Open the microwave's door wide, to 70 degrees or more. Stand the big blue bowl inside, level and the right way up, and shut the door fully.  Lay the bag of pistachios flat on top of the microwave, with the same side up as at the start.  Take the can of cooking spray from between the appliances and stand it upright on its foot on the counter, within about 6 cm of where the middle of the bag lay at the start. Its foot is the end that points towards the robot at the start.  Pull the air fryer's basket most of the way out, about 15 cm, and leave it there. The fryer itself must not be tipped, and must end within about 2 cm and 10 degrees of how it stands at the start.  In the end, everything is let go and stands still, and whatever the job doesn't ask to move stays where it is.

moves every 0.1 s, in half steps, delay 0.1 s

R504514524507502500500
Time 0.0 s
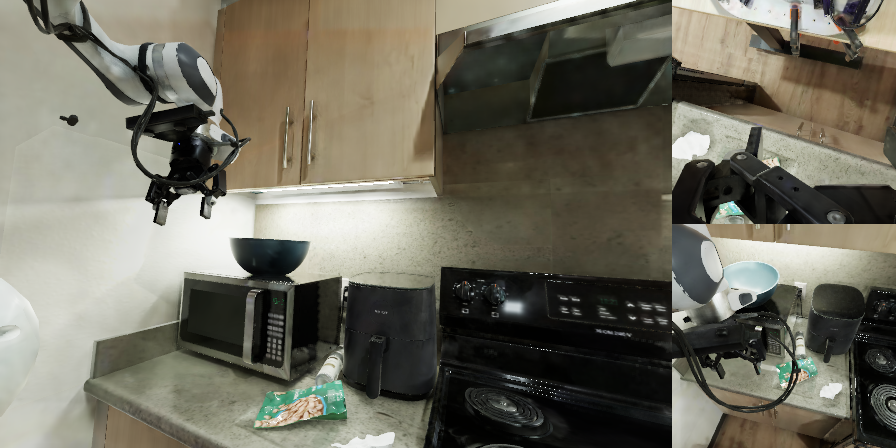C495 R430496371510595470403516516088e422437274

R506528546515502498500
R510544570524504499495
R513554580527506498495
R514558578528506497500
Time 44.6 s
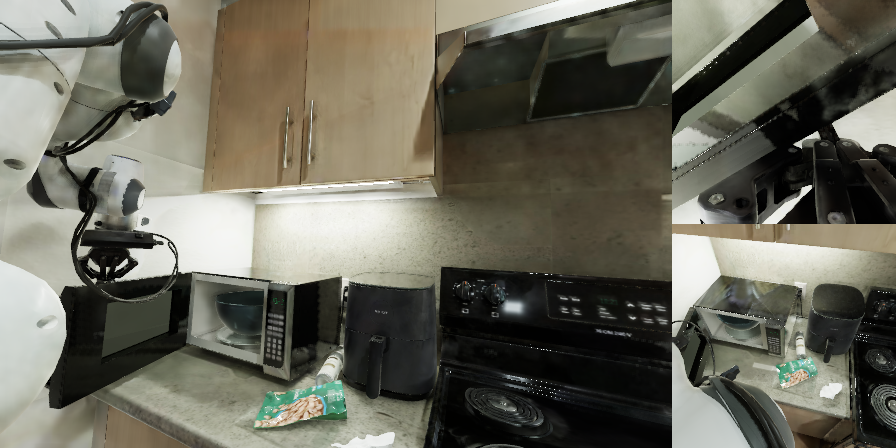C495 R348538431477595521427498431000e424444319

R594492479502536497500
R603492483501538498500
R585492485501532498500
R587492489503532499500
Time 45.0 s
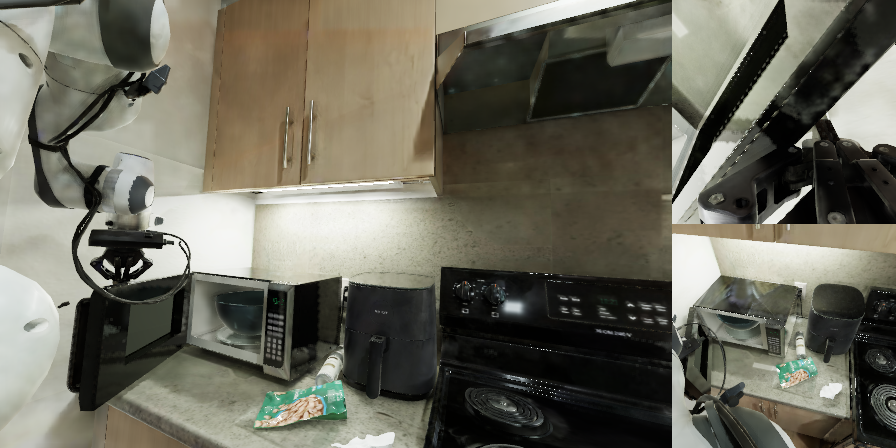C495 R363538428482595524418499443000e424441311

R589492495503536499500
R598492498503538499500
R578492497503532499500
R579494503503532499500
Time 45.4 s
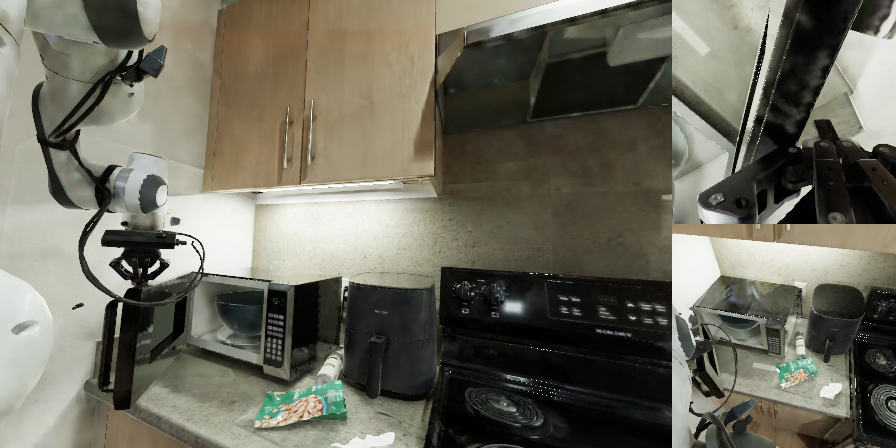C495 R374538429485595526412499453000e425439307

R582492509503534499500
R590492515503538499500
R574492514503530499500
R575492519504530498500
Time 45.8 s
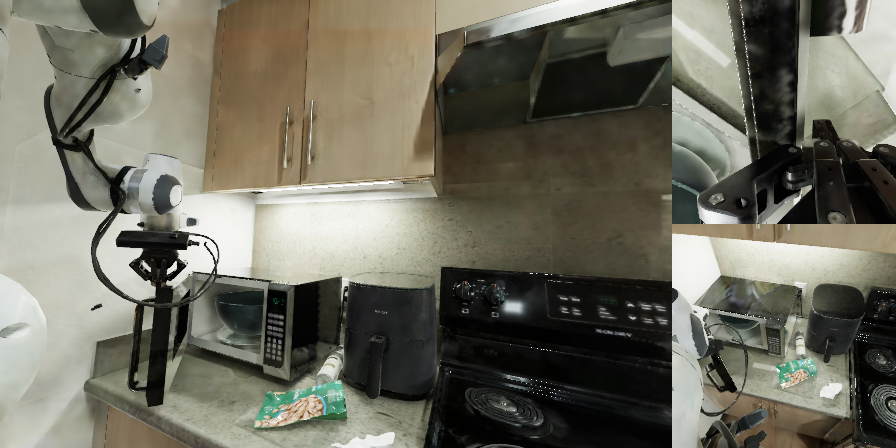C495 R387538431489595528406499466000e426439305

R578494526504532498500
R587492534502536497500
R571492531502530497500
R570492542502530497500
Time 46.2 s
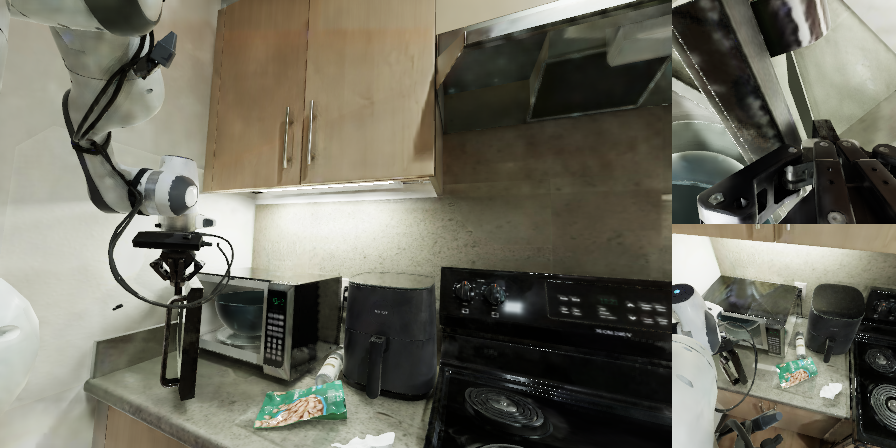C495 R396538433492595529403498478000e427439305

R568494553502532497500
R575496564502536497500
R560498555501528498500
R560500562499528497500
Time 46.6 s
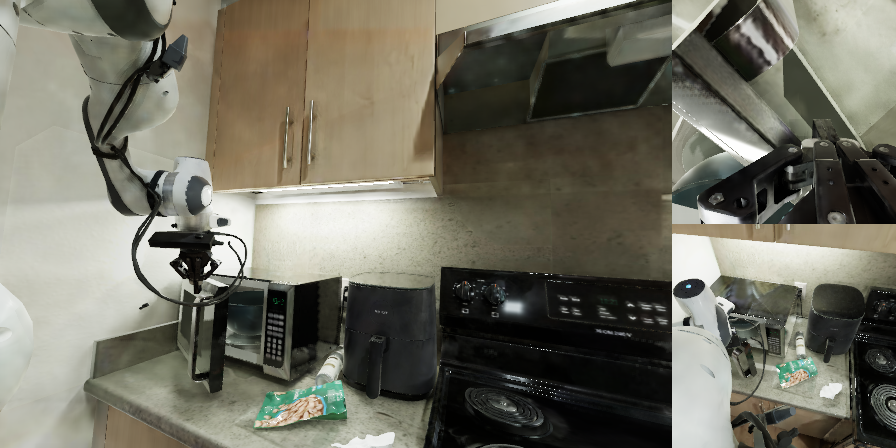C495 R407537438497595531400499491000e429439307

R561500567498530499500
R555500566498530499500
R552500564497528498500
R546500558497524498500
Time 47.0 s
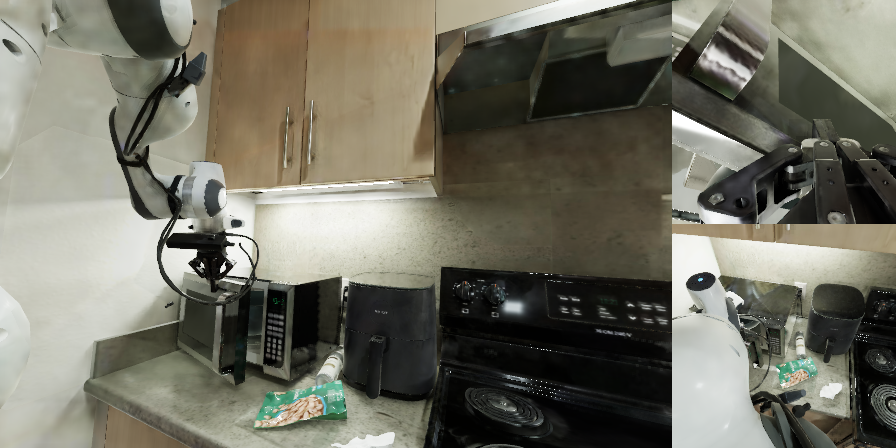C495 R416537446500595532400499504000e432441313

R533500545497518498500
R528500542498516496500
R527500536498516496500
R525500535498516496500
